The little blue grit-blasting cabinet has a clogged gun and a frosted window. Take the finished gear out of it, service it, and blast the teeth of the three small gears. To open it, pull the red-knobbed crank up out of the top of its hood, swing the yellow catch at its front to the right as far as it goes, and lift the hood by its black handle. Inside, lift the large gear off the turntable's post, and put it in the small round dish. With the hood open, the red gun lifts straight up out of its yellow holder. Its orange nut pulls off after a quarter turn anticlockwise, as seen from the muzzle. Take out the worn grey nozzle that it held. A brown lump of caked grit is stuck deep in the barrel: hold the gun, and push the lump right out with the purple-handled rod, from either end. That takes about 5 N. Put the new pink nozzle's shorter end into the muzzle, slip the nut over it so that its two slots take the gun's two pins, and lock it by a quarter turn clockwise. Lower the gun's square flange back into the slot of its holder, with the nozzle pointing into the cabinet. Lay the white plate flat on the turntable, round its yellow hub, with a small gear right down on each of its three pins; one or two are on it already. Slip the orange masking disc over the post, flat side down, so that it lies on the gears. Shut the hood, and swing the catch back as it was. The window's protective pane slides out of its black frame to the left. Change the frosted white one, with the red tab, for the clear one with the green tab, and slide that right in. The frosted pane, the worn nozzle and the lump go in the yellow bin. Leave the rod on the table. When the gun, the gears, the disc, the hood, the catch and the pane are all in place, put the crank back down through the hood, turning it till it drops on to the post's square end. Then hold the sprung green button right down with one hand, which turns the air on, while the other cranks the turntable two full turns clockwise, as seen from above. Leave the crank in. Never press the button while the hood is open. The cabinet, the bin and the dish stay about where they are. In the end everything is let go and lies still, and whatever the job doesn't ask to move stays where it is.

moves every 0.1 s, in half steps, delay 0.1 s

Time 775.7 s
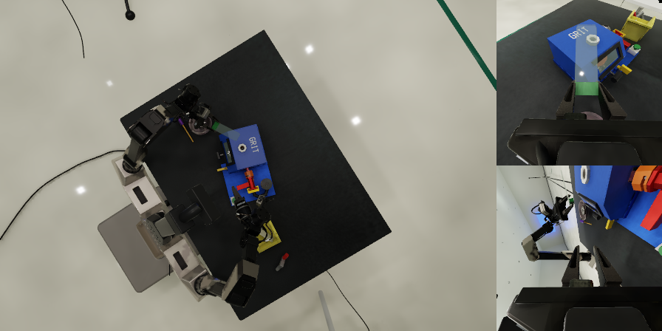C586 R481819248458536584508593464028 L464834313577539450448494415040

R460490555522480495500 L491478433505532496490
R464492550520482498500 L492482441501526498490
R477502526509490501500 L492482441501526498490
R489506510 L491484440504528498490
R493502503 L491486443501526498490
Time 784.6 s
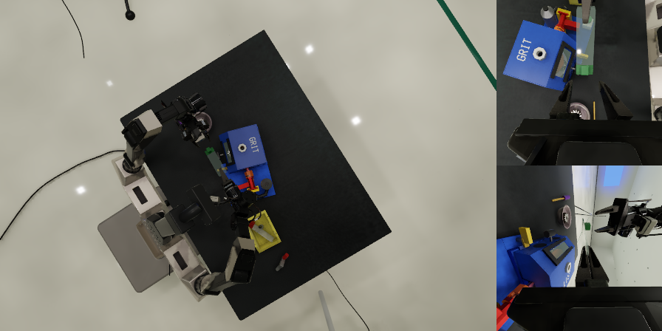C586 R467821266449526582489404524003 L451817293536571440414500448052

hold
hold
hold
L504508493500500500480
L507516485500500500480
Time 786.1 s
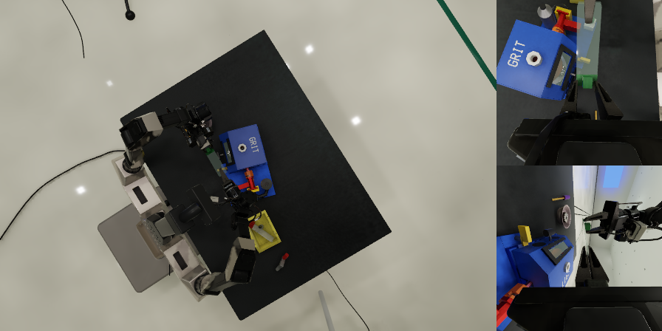C586 R467821266449526582487403523003 L455825287537571440415500447032

L499502494
hold
hold
L498500499499500502467
L498502499499500502467
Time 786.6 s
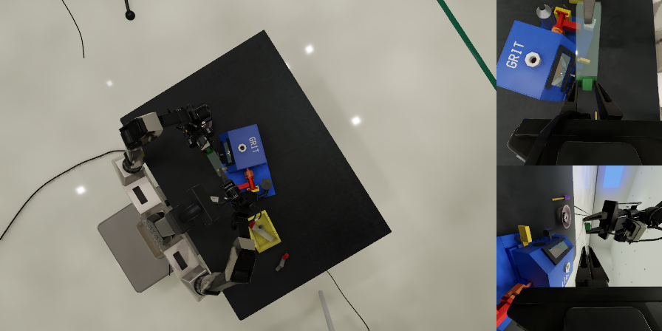C586 R467821266449526582487403523003 L456825286537571440415500448026

L498502499500500500481
L500500500500500500485
L498500499500500500485
L500500500500500500485
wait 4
R500500500500500500530
R500500500500500500530
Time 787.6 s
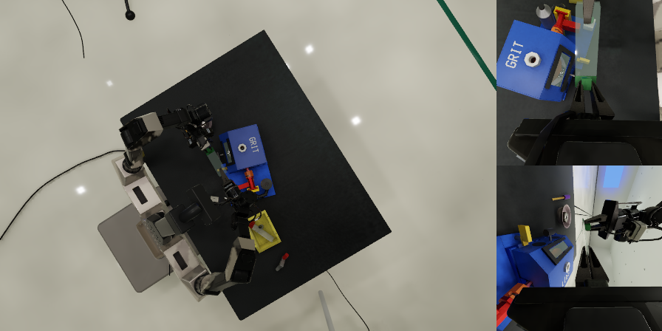C586 R467821266449526582487403523006 L455825286537571440415500448016

R500500500500500500522
R499500502500500500505
hold
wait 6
R516492475500500500506
R529484450500500500506
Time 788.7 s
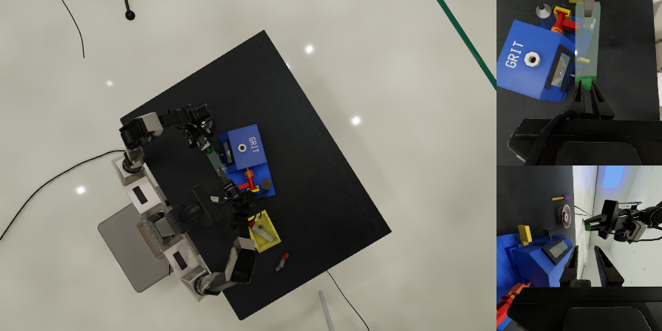C586 R467821266449526582487403523033 L455825286537571440415500448016

R536480447
R538486444498510503500 L499506523507502493490
R539498437494516510500 L498510548517506485490
R536504440493516512500 L497512557517502485490
R538502439491520514500 L497514562518502483490
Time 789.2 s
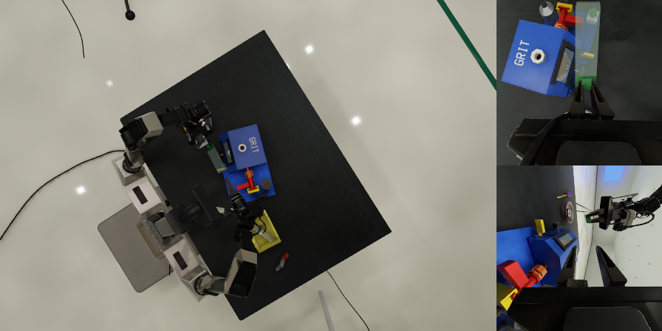C586 R475820253453526584493404526037 L455826291540572444414510451016

R541508436489524517500 L496518571522504481490
R530508448493518512500 L497516557516500486490
R530506448493520512500 L496516559516500486490
R536510442490524515500 L496516566519504481490
R532508449491520511500 L495514556516500486490
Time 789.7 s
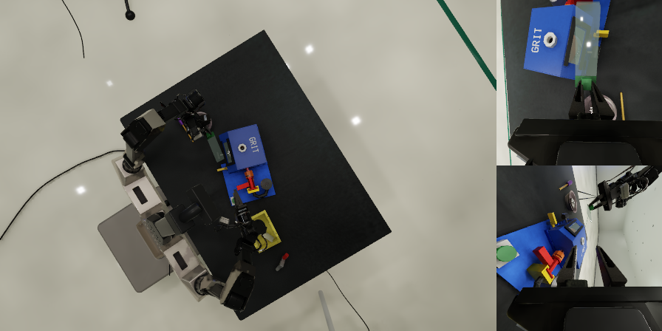C586 R483822241464528589511407534037 L455829306550573454415531458016

R530508448493520512500 L494516558516500486490
R535510441489524517500 L496516566521504482490
R529510450490520512500 L496514559516502486490
R531506451493520512500 L494518558516502486490
R536510442490522515500 L496516566519504481490
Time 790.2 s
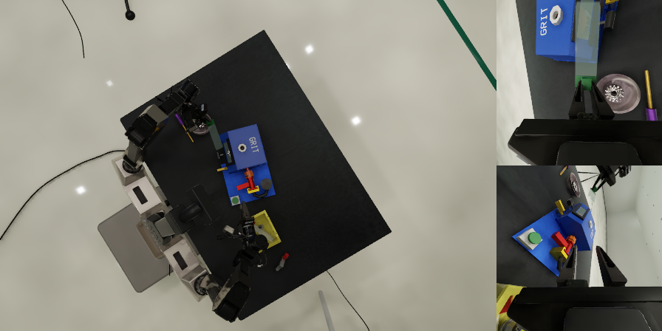C586 R490824229476532592527412538037 L455831318557573463418547466016

R532510449491520511500 L495514556517502485490
R532508449491520511500 L500524552514500485490
R535512441489524517500 L508530550518504483490
R529512450490520512500 L507526542515504488490
R529512450490520512500 L507524516503500495490
